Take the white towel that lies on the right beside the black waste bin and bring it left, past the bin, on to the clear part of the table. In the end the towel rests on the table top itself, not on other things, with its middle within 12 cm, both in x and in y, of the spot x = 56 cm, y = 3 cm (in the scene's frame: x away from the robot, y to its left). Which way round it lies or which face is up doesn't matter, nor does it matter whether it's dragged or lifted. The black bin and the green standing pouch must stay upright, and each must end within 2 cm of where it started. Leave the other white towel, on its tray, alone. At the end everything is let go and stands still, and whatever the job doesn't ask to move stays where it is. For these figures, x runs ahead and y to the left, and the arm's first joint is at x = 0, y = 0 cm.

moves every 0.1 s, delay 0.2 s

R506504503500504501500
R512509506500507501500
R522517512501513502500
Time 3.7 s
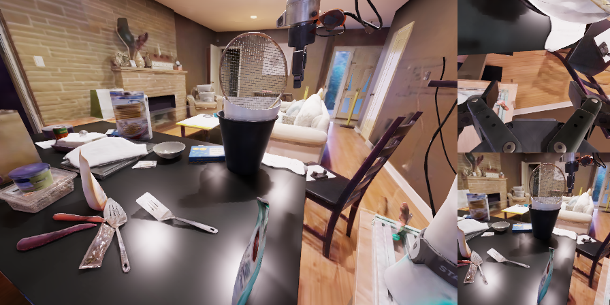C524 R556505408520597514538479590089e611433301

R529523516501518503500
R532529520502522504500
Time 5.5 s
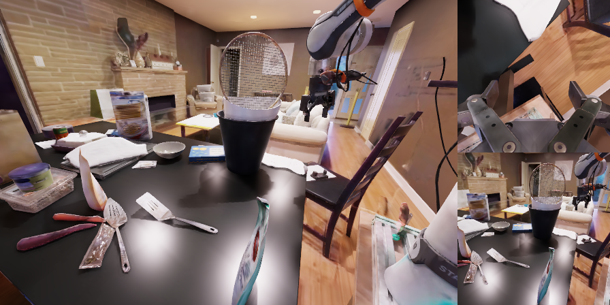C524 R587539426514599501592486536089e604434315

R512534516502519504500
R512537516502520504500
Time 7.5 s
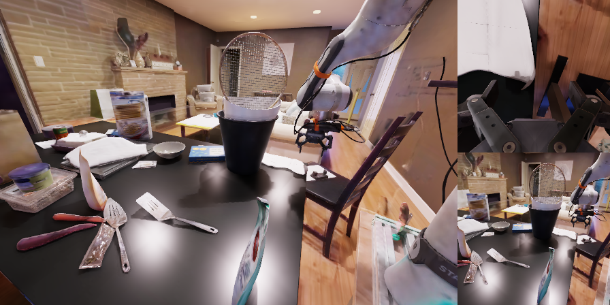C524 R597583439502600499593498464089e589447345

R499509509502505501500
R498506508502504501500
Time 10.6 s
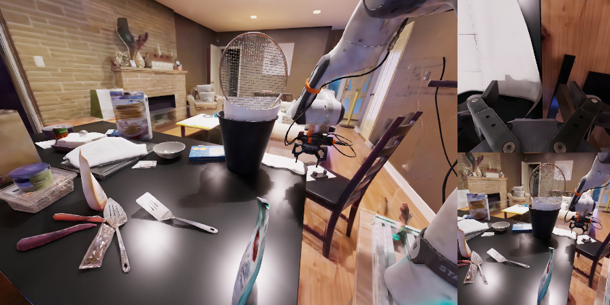C524 R595598440500600499590499455089e586454354

R501507500501496500500
R501507500501496500500
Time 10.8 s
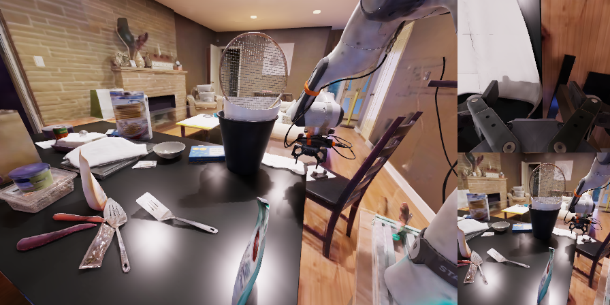C524 R596599440500600499590499456089e586455355

R501508500501496500500
R502506500501497501500
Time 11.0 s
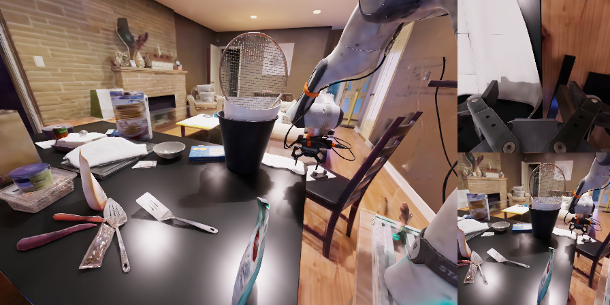C524 R595601440501600499590499456089e586455356

R502504500501497501500
R503501501501496500500
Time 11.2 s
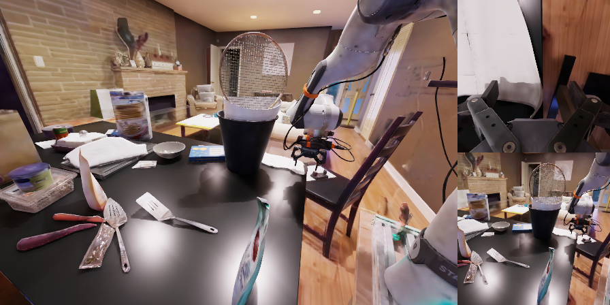C524 R595602439500600499590499456089e586456356

R502500501501496500500
R502499501501496500500
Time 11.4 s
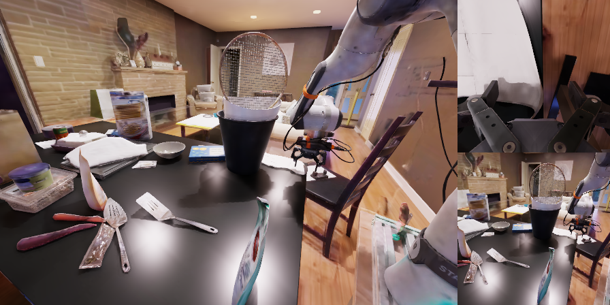C524 R595602439500600499590499455089e586456356

R502499501501496500500
R502499501501496500500
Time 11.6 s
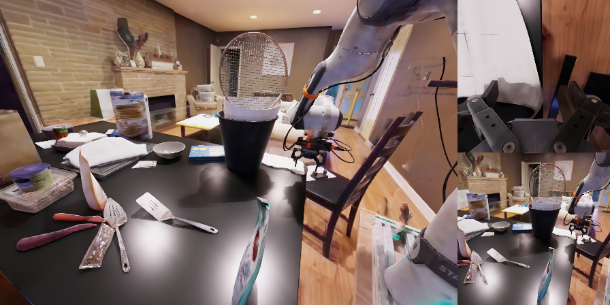C524 R595602439500600499590499456089e586456357

R502499501501496500500
R502499501501496500500
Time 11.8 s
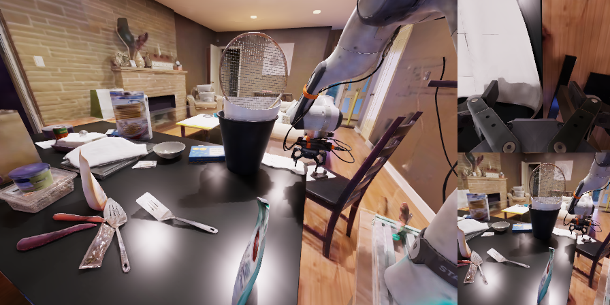C524 R595602439500600499590499456089e586456357

R502500500
hold
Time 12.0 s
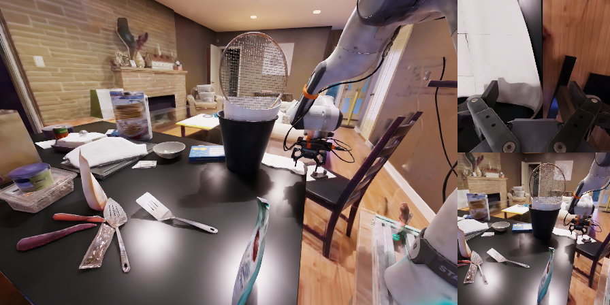C524 R595602440500600499590500457089e586456357

hold
hold
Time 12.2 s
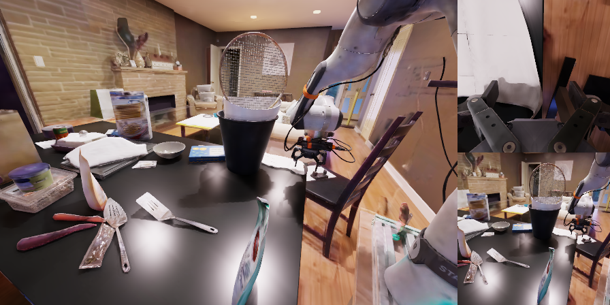C524 R596602440500600500591500458089e586456357

R500500498500500500460
R500500498500500500460
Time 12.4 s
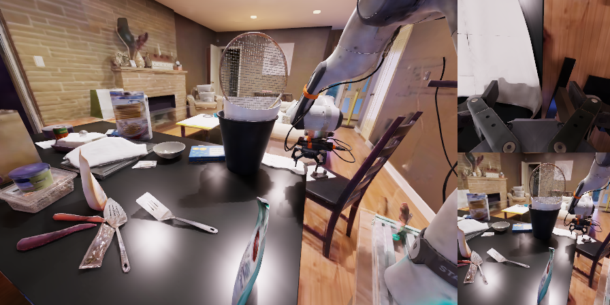C524 R596602440500600500591500459089e586456357

R500500498500500500460
R500500498500500500460
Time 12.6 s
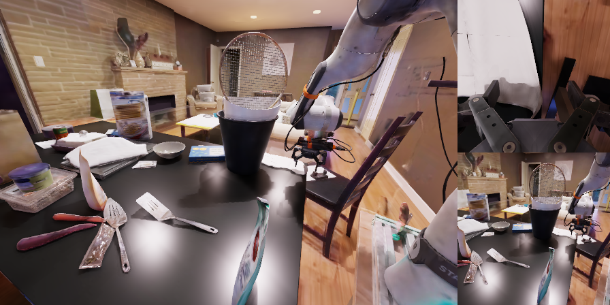C524 R596602440500600500591500459082e586456357

R500500498500500500460
R500500498500500500460
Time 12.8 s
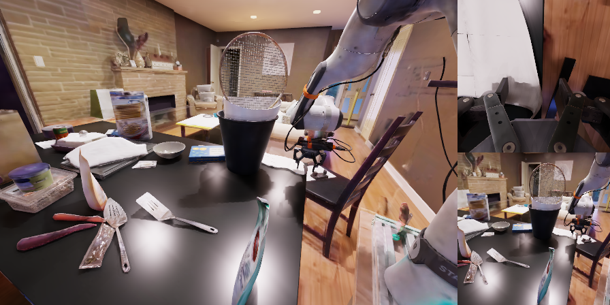C524 R596602440500600500591500459062e586456357

R500500498500500500460
R500500498500500500462
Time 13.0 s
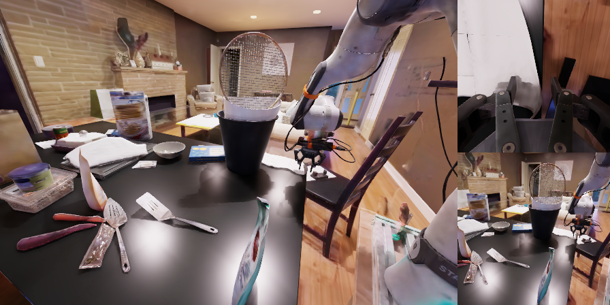C524 R596602440500600500591500459043e586456357

R500500498500500500472
R500500498500501500480
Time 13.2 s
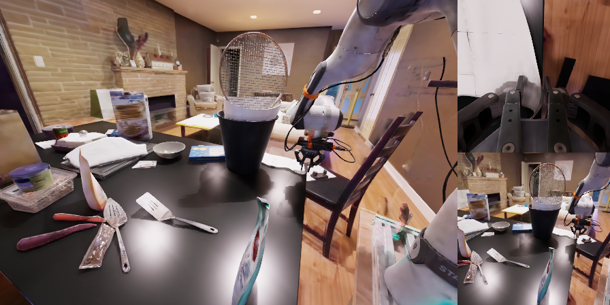C524 R596602440500600500591500459028e586456357

R500501497500501500480
R500501497500500500480
